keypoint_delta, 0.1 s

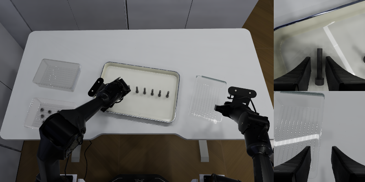R 344 748 291, 12 82 56, 98 0 -21, 29. L -149 849 367, -33 92 20, 49 -1 87, 21. Camera 869, -2 90 44, 100 2 0

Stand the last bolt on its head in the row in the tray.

R500500500496500501505500499 L473472514551514482549517473
